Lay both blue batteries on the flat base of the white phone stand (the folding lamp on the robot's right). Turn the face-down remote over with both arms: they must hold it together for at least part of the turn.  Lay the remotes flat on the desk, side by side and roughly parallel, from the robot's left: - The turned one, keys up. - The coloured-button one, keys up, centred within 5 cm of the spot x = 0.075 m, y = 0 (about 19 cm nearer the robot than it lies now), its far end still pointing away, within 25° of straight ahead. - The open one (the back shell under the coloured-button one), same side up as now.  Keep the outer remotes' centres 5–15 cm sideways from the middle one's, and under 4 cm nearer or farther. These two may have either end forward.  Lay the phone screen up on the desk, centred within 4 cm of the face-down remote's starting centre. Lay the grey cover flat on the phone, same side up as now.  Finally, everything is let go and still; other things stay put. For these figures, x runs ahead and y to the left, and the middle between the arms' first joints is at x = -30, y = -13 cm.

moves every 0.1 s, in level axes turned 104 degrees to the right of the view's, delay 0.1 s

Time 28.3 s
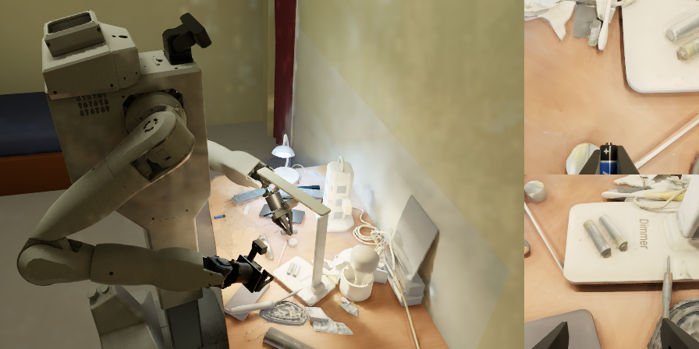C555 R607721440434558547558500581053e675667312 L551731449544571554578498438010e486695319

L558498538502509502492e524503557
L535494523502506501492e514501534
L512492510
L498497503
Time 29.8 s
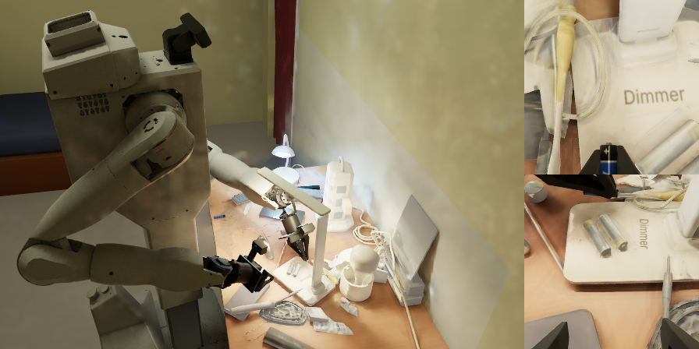C555 R607721440434558547558500581053e675667312 L574733465548572550572501431010e498697341

L515507510
L511509509
L512506507e504498511
L511504506e502497510
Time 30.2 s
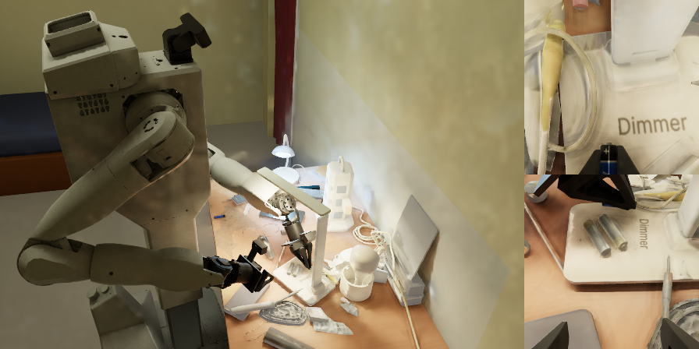C555 R607721440434558547558500581053e675667312 L578736468548572550572501431010e502697345

L508503505
L505504504
L506505504
L505502503
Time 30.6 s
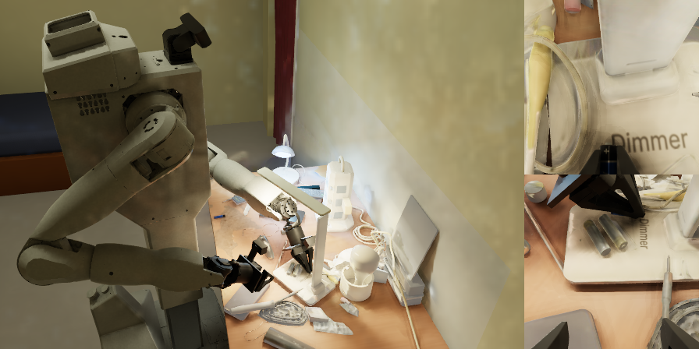C555 R607721440434558547558500581053e675667312 L580739470548572550572500430009e503697347

L505501502
L505502502
L504502502500500500514e498498505
L503501501500500500510e497498504
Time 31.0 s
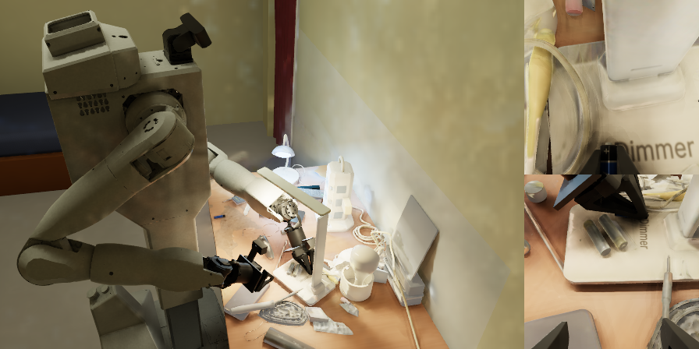C555 R607721440434558547558500581053e675667312 L581739471548571551572501431010e504697348

L502500500500500499507
hold
L502501499
L502501499
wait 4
L500494500
L499488500
L490481492500499500500
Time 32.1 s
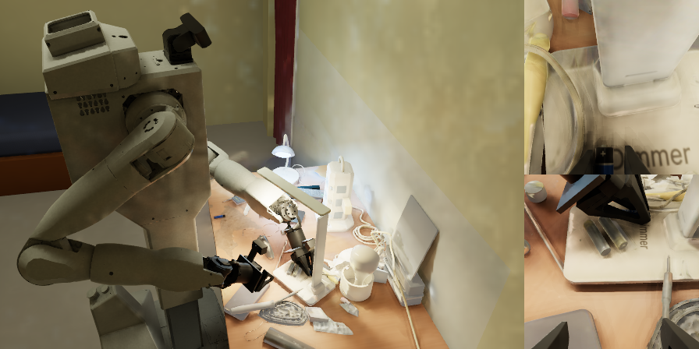C555 R607721440434558547558500581054e675667312 L582739471549571550572500430018e502697348

L481475484
L464482469500496501516
L453493456500494501516
L452500446499493500509
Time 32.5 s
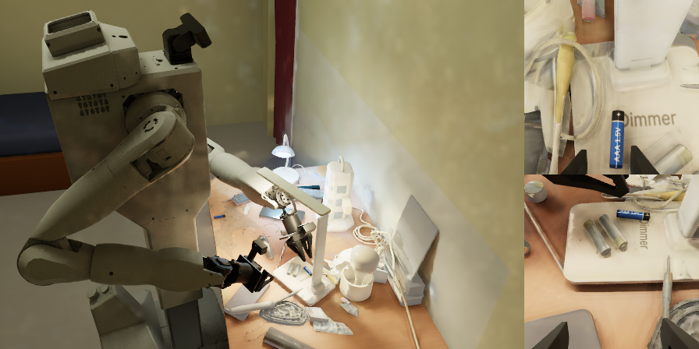C555 R607721440434558547558500581054e675667312 L573729464547570554574501433029e496696341

L451500444498493500500
L454498442498493500500e467489435
L453496442499492501500e468484433
L454498436499490501500e474482425
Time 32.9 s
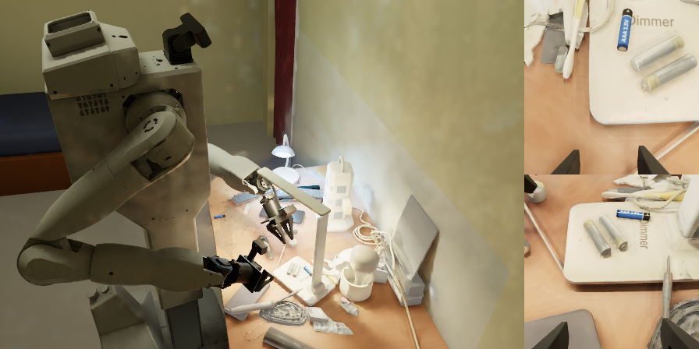C555 R607721440434558547558500581054e675667312 L557729445542571556580500440033e486695317

L454499429499488501500e481479416
L460505419497487501500e486474409
L462507414497486501500e488467406
L464506413497484500500e492461406
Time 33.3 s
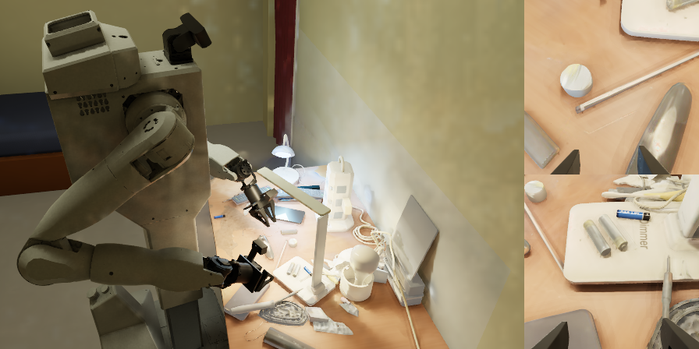C555 R607721440434558547558500581054e675667312 L541728425532572561588501453033e479688294

L464505411497481500500e494453406
L469506409498475501500e506452405
L475507404498469500500e516450403
L481509396498462499500e528448401
